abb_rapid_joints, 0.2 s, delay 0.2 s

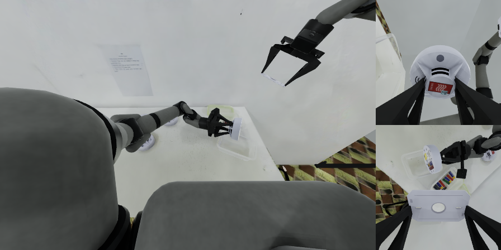R joints -98 69 -76 -86 29 -41 -89, 434 -222 334, -2 33 -94, 65 72 24, 77. L joints -42 16 -52 -69 86 72 -63, 396 -118 132, -43 -88 19, 8 18 98, 44. Torso joints 689. Base. Camera 64 58 494, 70 1 -72, 0 -100 -1
T_ROB_R: MoveAbsJ [-97.8,68.8,-75.6,-85.9,29.3,-41.0,-88.8], vmax, fine, tool0;
T_ROB_R: g_MoveTo 76.9;
T_ROB_L: MoveAbsJ [-42.0,16.0,-51.9,-69.5,86.3,72.0,-62.7], vmax, fine, tool0;
T_ROB_L: g_MoveTo 43.5;
Set_torso [688.8];
Set_base [0.0,0.0,0.0];

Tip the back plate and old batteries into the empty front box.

T_ROB_R: MoveAbsJ [-99.9,67.5,-78.3,-84.8,29.6,-42.0,-88.2], vmax, fine, tool0;
T_ROB_R: g_MoveTo 68.4;
T_ROB_L: MoveAbsJ [-39.9,13.6,-51.5,-65.3,78.0,71.3,-69.1], vmax, fine, tool0;
T_ROB_L: g_MoveTo 0.0;
